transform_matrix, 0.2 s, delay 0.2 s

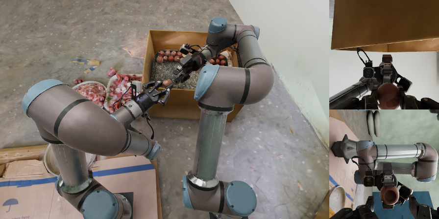R 504 -59 433, -65 76 0, 0 0 100, 61. L 471 -20 431, 64 -77 0, 77 64 0, 36. Camera -80 14 1112, 52 -2 -85, -6 -100 -2
right matrix: -0.763 0.003 -0.647 0.504 -0.647 -0.001 0.763 -0.059 0.001 1.000 0.003 0.433; gripper: 0.061
left matrix: -0.001 0.767 0.641 0.471 0.002 0.641 -0.767 -0.020 -1.000 0.001 -0.002 0.431; gripper: 0.036

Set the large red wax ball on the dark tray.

right matrix: -0.763 0.003 -0.647 0.495 -0.647 -0.002 0.763 -0.048 0.001 1.000 0.004 0.433
left matrix: 0.001 0.767 0.641 0.471 0.003 0.641 -0.767 -0.021 -1.000 0.003 -0.001 0.432; gripper: 0.000
